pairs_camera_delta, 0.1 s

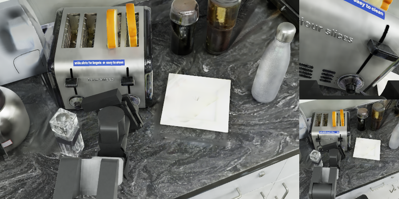R -53 29 1060, 8 -63 77, 92 -25 -29, 37. Camera 905, -1 -61 -79

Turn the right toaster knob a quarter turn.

position x=+1 y=-8 z=+2 rotation rx=+0.4 ry=+0.0 rz=+0.0 grip=-1
